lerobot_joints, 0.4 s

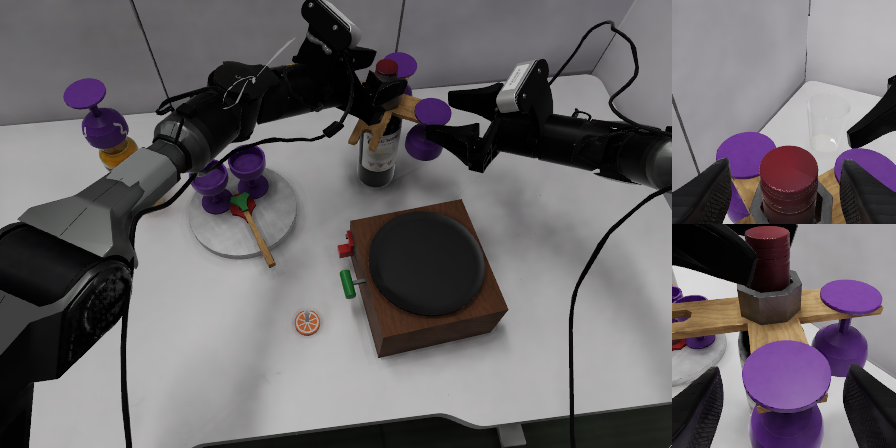R joints -9 114 -65 -84 -57 49, 469 -195 185, 57 77 -27, 80 -60 -1, 62. L joints -32 132 -114 -77 29 88, 515 -112 228, 46 -82 -34, -87 -49 0, 56. Camera 17 1 694, 51 -5 -86, -10 -99 0
{"right_j1.pos": -8.7, "right_j2.pos": 114.5, "right_j3.pos": -64.6, "right_j4.pos": -83.6, "right_j5.pos": -56.5, "right_j6.pos": 49.1, "right_grip.pos": 64, "left_j1.pos": -31.6, "left_j2.pos": 132.2, "left_j3.pos": -114.4, "left_j4.pos": -76.9, "left_j5.pos": 28.5, "left_j6.pos": 88.2, "left_grip.pos": 58}

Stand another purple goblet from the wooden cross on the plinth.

{"right_j1.pos": -6.3, "right_j2.pos": 116.0, "right_j3.pos": -65.9, "right_j4.pos": -81.2, "right_j5.pos": -54.0, "right_j6.pos": 48.0, "right_grip.pos": 64, "left_j1.pos": -32.1, "left_j2.pos": 132.9, "left_j3.pos": -115.0, "left_j4.pos": -76.6, "left_j5.pos": 27.5, "left_j6.pos": 88.0, "left_grip.pos": 57}
